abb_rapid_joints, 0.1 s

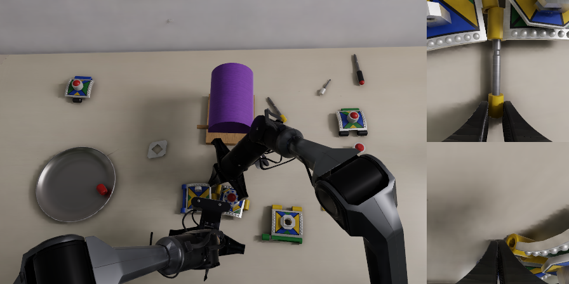R joints 24 130 -80 46 51 66, 299 21 17, -22 52 -82, -92 -40 -1, 0. L joints -68 107 -48 22 32 -75, 161 34 18, 24 -1 -97, -19 -98 -4, 12. Camera 10 -1 872, 43 3 -90, 1 -100 -3
T_ROB_R: MoveAbsJ [23.9,129.9,-80.4,45.8,51.1,65.9], vmax, fine, tool0;
T_ROB_R: g_MoveTo 0.0;
T_ROB_L: MoveAbsJ [-68.3,106.6,-47.9,21.8,31.7,-75.1], vmax, fine, tool0;
T_ROB_L: g_MoveTo 12.5;

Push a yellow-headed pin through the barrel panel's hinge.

T_ROB_R: MoveAbsJ [24.0,130.0,-80.8,45.5,51.9,66.1], vmax, fine, tool0;
T_ROB_L: MoveAbsJ [-68.2,105.5,-46.3,23.0,30.4,-74.6], vmax, fine, tool0;
T_ROB_L: g_MoveTo 0.0;
